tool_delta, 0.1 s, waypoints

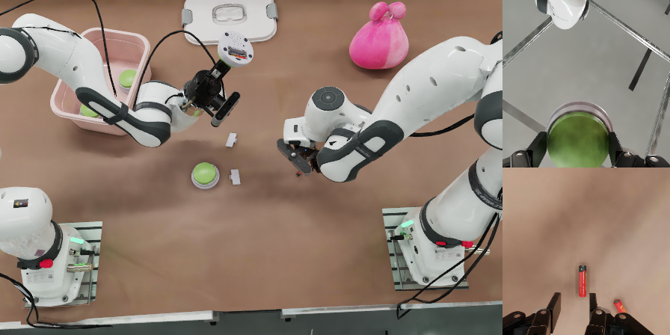R 160 1143 493, -1 100 -2, -66 1 76, 31. L -54 786 608, 53 -85 1, 43 28 86, 66. Camera 1195, -1 92 39, 100 1 0

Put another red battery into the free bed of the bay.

R489503494499497499499 L493502501500495495460
